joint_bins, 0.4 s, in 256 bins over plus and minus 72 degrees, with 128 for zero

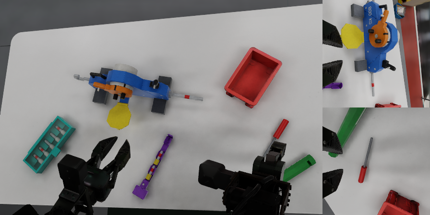R joints -28 -59 71 -130 80 81 90, 373 -343 89, 40 -34 -85, 89 -8 45, 31. L joints 13 6 -21 -147 17 75 23, 395 59 121, 76 -20 -62, -25 -97 1, 26. Camera 308 -204 862, 23 20 -95, 5 -98 -20

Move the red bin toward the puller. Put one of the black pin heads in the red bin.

154 158 84 140 138 140 121 81 89 128 140 168 202 133 191 70
